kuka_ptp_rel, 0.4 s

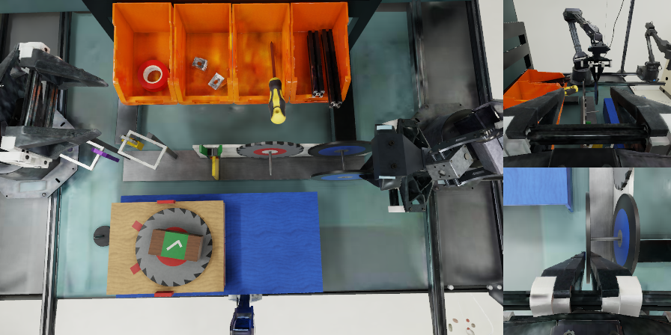R joints 26 -32 53 -14 49 34, -72 -235 145, 0 40 -92, 100 -1 0, 5. L joints -1 -57 66 -1 -12 -1, -9 185 329, -4 -100 4, -100 4 3, 61. Camera -147 -6 682, 16 -2 -99, -2 -100 2

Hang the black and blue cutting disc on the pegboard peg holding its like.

R: PTP_REL {A1 -4.55, A2 -0.17, A3 0.16, A4 2.82, A5 -0.08, A6 -6.14}
R: GRIP(0.0)
